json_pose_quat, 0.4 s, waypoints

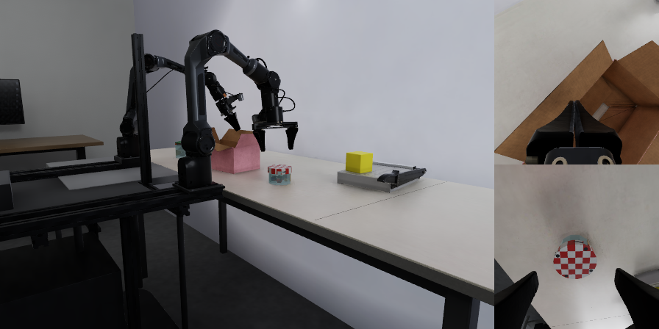R 289 -315 121, -2 -15 -99, 97 -23 1, 99. L 359 18 164, 38 -33 -87, -65 -76 1, 0. Camera -471 -1174 271, 58 79 -18, 80 -60 -1
{"right": {"position": [0.289, -0.315, 0.121], "rotation": [0.053, 0.783, 0.618, -0.057], "gripper": 0.099}, "left": {"position": [0.359, 0.018, 0.164], "rotation": [0.094, 0.907, -0.333, 0.242], "gripper": 0.000}}

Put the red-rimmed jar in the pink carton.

{"right": {"position": [0.287, -0.319, 0.121], "rotation": [0.052, 0.784, 0.615, -0.067], "gripper": 0.100}, "left": {"rotation": [0.091, 0.905, -0.337, 0.245]}}
